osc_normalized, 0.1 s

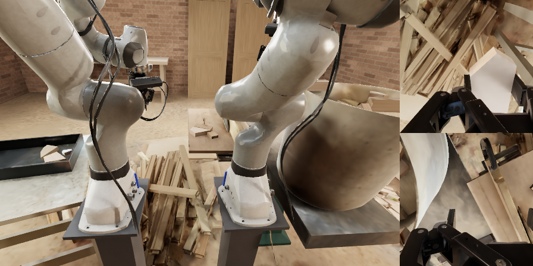R 255 -370 445, -1 1 -100, 46 89 1, 87. L 349 196 258, 14 9 -99, -51 86 0, 51. Camera -534 -7 599, 88 -8 -46, -7 -100 4

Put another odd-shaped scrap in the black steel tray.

[0.044, 0.049, -0.057, 0.004, -0.003, 0.049, -1.00, -0.016, 0.089, -0.026, 0.000, 0.000, 0.000, 0.74]
